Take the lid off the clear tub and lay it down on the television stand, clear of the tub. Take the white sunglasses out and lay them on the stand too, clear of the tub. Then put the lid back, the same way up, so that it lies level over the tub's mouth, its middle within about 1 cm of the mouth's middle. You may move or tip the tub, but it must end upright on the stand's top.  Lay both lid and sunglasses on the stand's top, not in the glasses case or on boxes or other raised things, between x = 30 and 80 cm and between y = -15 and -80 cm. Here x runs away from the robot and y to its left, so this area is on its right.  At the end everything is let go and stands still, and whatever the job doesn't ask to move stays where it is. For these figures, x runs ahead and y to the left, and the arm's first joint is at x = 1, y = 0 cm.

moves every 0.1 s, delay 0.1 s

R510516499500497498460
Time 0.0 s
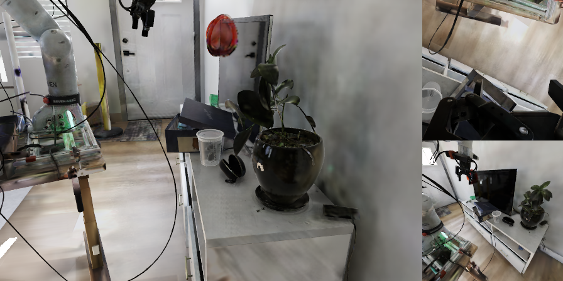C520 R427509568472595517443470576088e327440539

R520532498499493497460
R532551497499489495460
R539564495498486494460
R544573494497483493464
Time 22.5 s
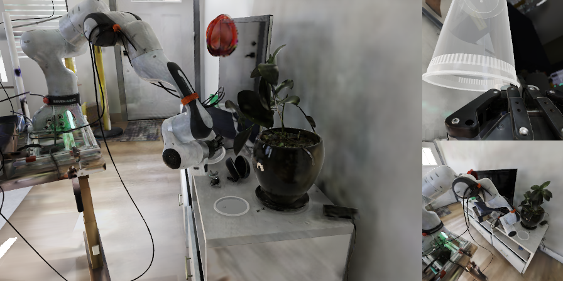C520 R509616545547520586556418488007e419502519

R498506498502504507492
R498504500502503506492
R500502500503503505492
R501500499502502503492
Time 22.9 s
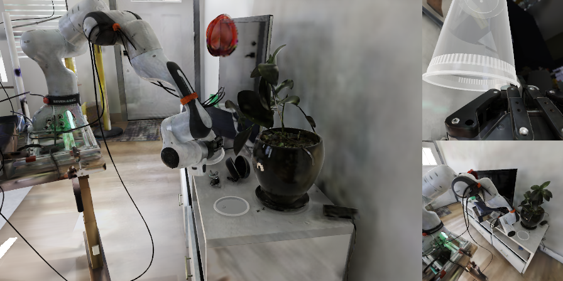C520 R508618545548522585559421487007e419502519

R501499498
R501499498
hold
hold
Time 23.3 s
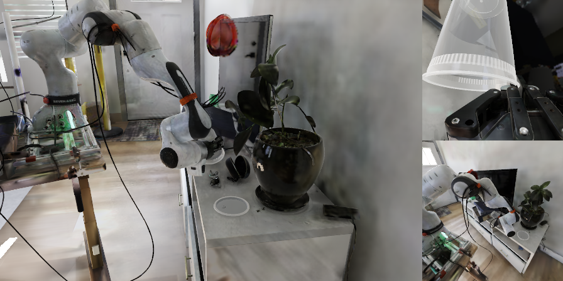C520 R508617544549521585561422484007e418501518

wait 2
R491488500497499499492
R482476500495498499492
R478470504484495496492
R475468507473492493492
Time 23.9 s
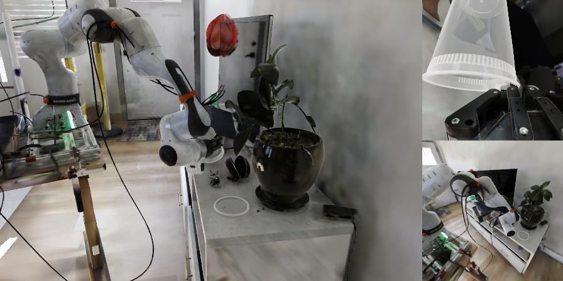C520 R507615545549522584561422485007e418497519

R474470512465488489492
R473471518462485486492
R474474521464481481492
R475477520468479477492
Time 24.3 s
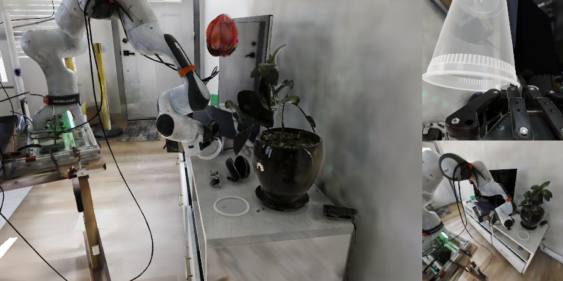C520 R504607547546542578552416514007e414480526

R477481517472477473492
R479484513475476471492
R482485511476475470492
R485484511477475470492
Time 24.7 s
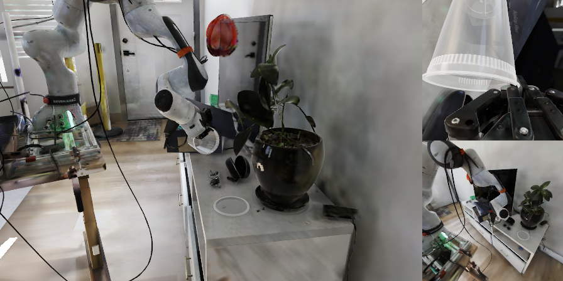C520 R498601553542552574523414546007e410468534

R488484513477475469492
R489484515477474469492
R490487516477474469492
R491490517477475468492
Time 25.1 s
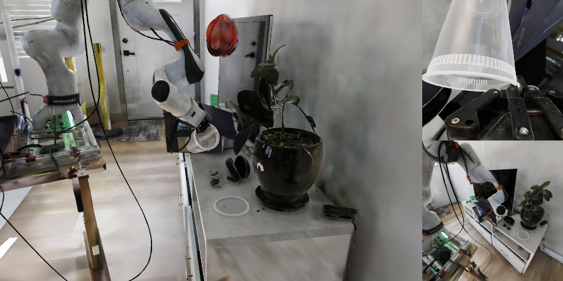C520 R494597556540555573486425565007e407463537

R492494517477475468492
R492498517478475468492
R492502517478475468492
R493504517478476468492
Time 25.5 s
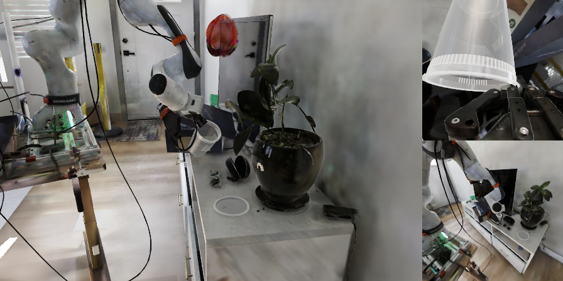C520 R491596561540559570450449570007e404459540

R494506517478476468492
R494506517479476468492
R496511515481478471492
R498515513482481474492
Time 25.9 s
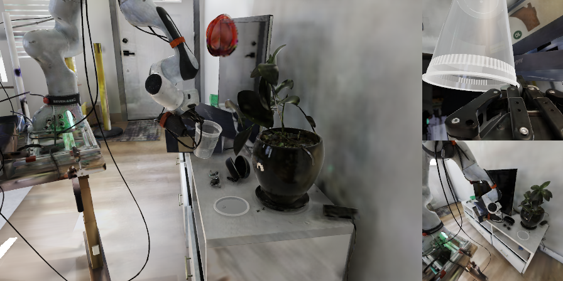C520 R487599567541561568424481563007e404458542

R501522508487486481492e514512509
R505529505492491487492e521519507
R508531502495494492492
R510530500497496495492
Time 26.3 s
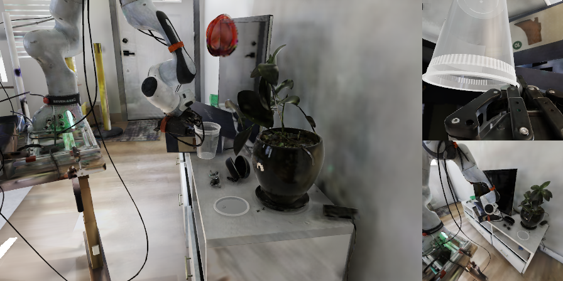C520 R484604570543562566416500554007e405459544

R514525498498497495492
R517522497499498495492
R518516497499498495492
R517512498499498495492
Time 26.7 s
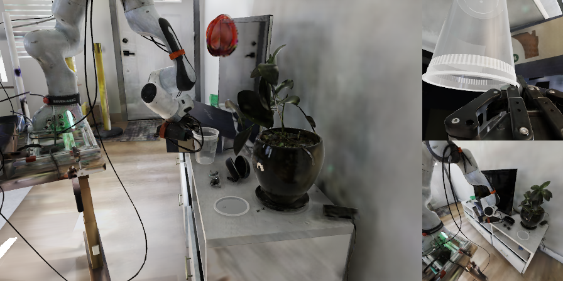C520 R482610570542563565415501553007e409462544

R517508499500498495492
R517506499500498495492
R516505499500498495492
R516505499500498495492
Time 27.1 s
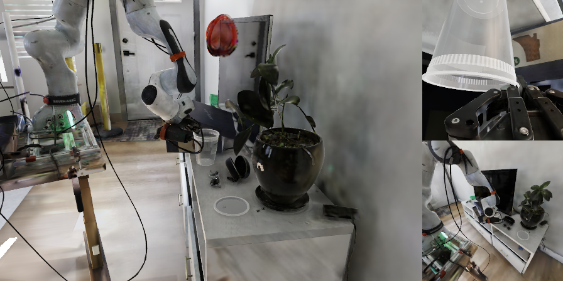C520 R483611569542563565415502553007e410464544

R513506499500499496492
R509505500
R504504501
R501502501
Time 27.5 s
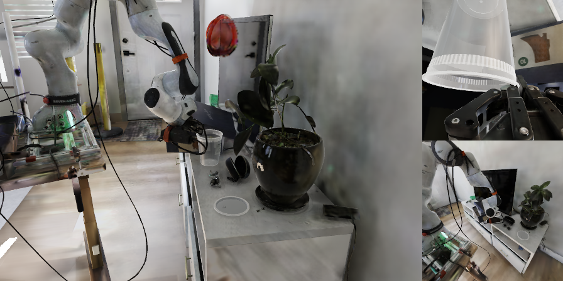C520 R487612569544561566415504553007e411466544

R499502500
R498502500
R498502500
R498501500
R498501500
R498501500
R498501500
R498501500
R498501500
R498501500499499500540
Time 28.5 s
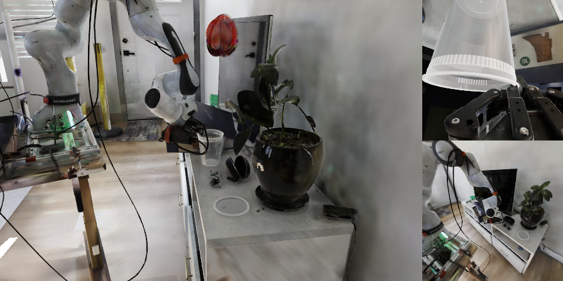C520 R487612569544561566415505553007e412466544

R498501500499499500540
R498501500499499500540
R500498499499499499540
R502495499499499499538
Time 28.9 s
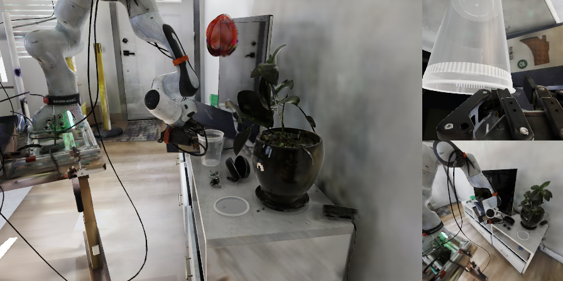C520 R486614570543561566415504552033e412467544

R503494498499499499528
R503494499499499499519
R502495499499500499509
R500495499
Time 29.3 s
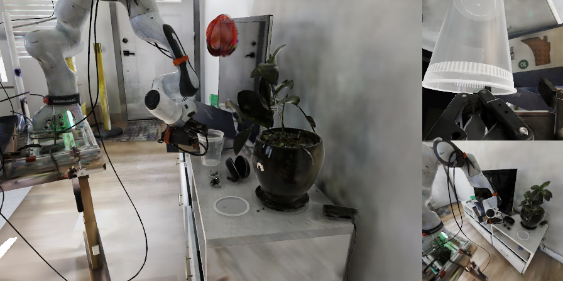C520 R487613569544561566415505552066e412467544

R499496500
R499497500
R498498501
R497499501
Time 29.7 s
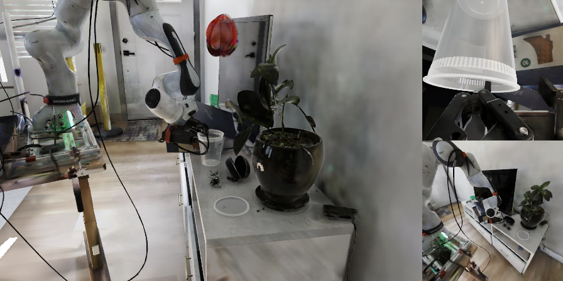C520 R488612569544561566415506552066e412466544

R496500501
R497500500
R493492492
R489485485
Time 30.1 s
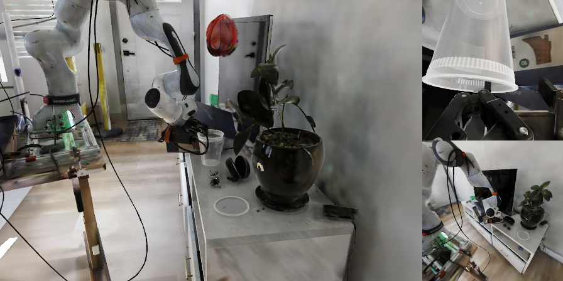C520 R487613569544562565415506552066e411466544

R482473469500500501500
R476464456500499501500
R480465437497497503500
R485470424495497506500
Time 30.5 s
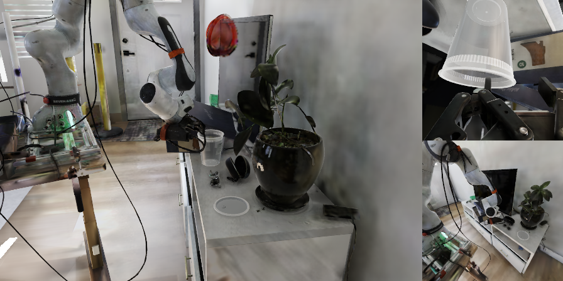C520 R483608560542565563413510549066e408461543

R492480416493498510500
R497488415493499512500
R506497415491499513500
R513505415490498514500
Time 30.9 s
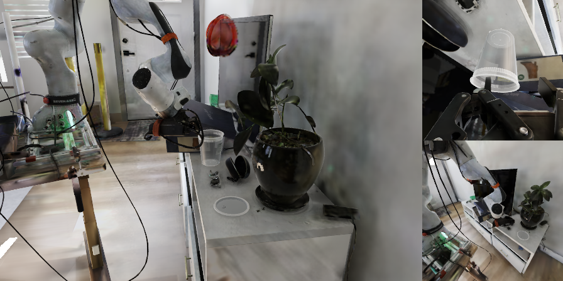C520 R479601534536575556409513540066e402457540

R522515416489498514500
R529526416488498515500
R536539418488498515500
R541548420487498516500
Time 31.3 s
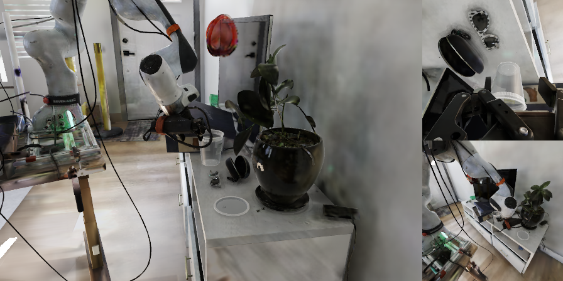C520 R483600508526585545406512532066e404461536

R546556422487498516500
R548561424486498516500
R545569433487499514500
R540577441488500513500
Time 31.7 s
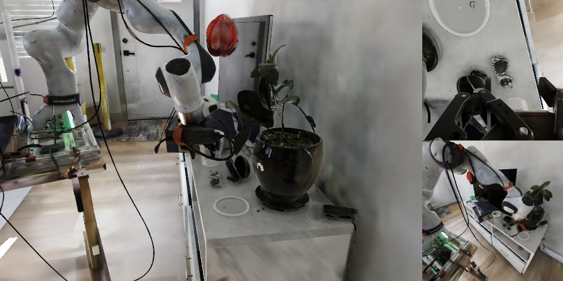C520 R494609486515594532403508522066e415476532

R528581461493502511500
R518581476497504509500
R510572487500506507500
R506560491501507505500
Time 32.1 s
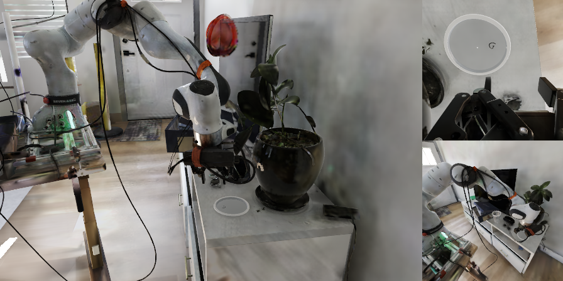C520 R501627476508597523401504516066e422497529

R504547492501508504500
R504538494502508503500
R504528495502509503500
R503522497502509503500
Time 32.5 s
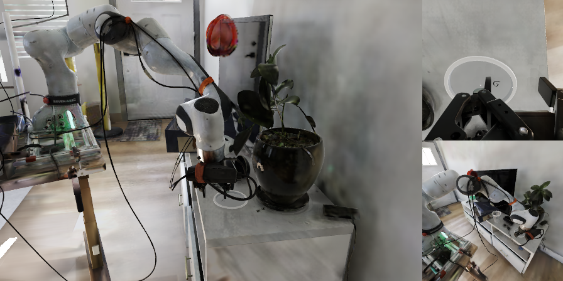C520 R502638474506597522401502515066e424508527

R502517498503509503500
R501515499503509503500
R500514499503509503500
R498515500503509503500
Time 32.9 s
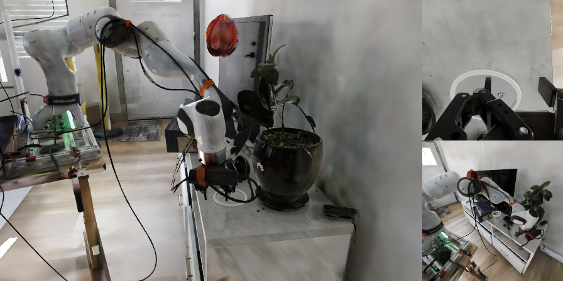C520 R503639474506597522401503515066e424511526

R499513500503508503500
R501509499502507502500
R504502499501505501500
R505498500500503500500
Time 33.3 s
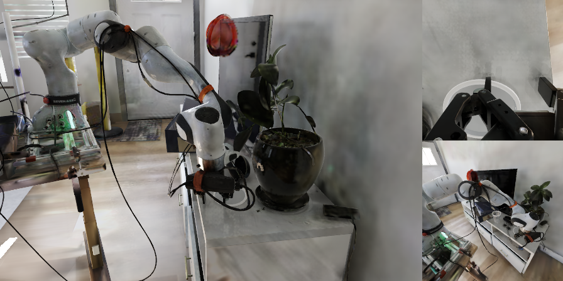C520 R501643473505597524402500521066e423514525

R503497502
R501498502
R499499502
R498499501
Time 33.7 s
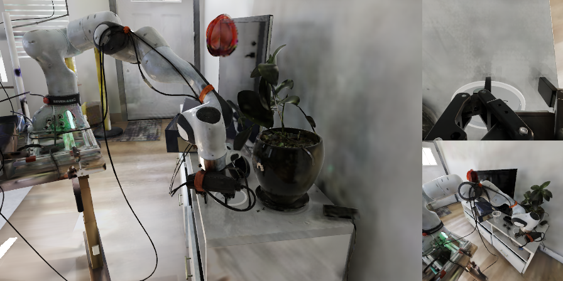C520 R503643473506597524403500523066e423515524

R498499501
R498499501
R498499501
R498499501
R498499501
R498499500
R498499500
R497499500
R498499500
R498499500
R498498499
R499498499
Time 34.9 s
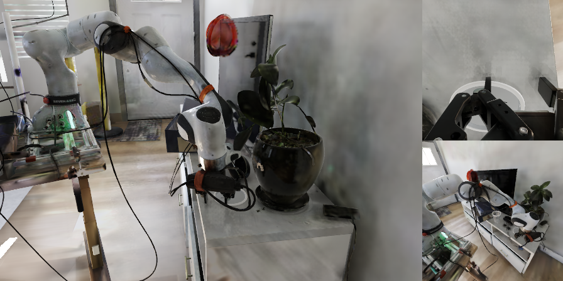C520 R502643474505597524403500523066e423514524

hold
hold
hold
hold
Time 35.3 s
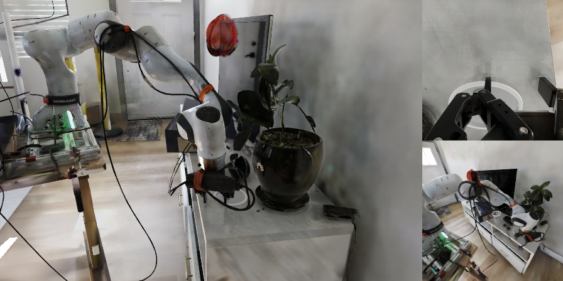C520 R502643474505597523403500523066e423514525

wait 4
R500490505502500500500
R500480510504500499500
R500479527510500498500
R499482542516501497500
R499493547518501496500
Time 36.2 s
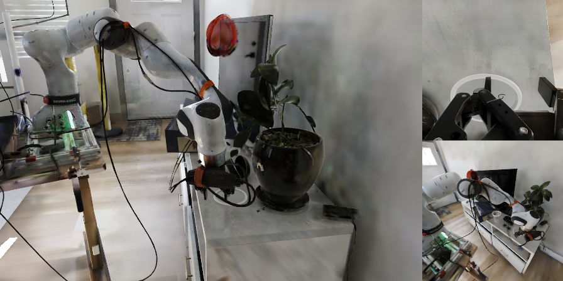C520 R502639476506596526402500522066e423511525

R498502543517501496500
R498510529513501497500
R499514518509501497500
R501510509507501497500
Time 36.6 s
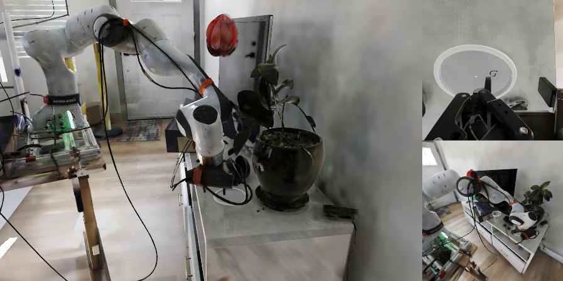C520 R501640487507593537402499522066e423508525

R503507504505502497500
R505505502504502498500
R505504501504502498500
R506504501504502498500
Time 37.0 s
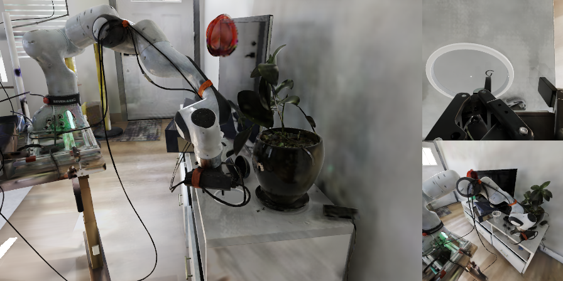C520 R501641488507592539402499522066e423508525

R506504501504502498500
R505504500503501498500
R505504499
R505503499
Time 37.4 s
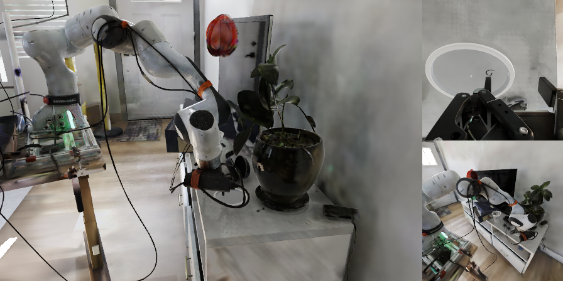C520 R501641489509591541403499523066e423509524

R504502499
R503501500
hold
hold
